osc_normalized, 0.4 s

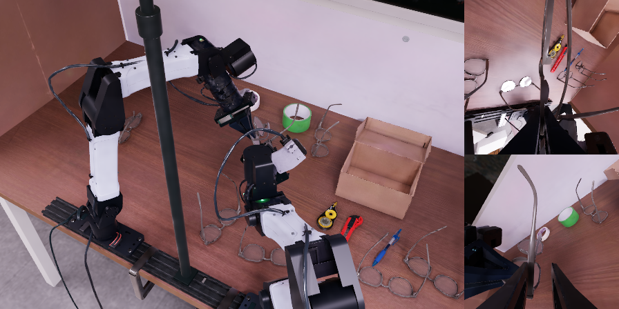R 291 -60 239, 93 30 -19, 8 -69 -72, 25. L 308 -1 241, 0 -59 -81, 47 -71 53, 4. Camera -430 -374 1021, 60 35 -72, 50 -87 0

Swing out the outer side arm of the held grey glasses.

[-0.177, 0.030, 0.077, 0.024, 0.162, 0.274, 0.24, -0.100, 0.102, -0.053, 0.036, -0.256, -0.229, 1.00]
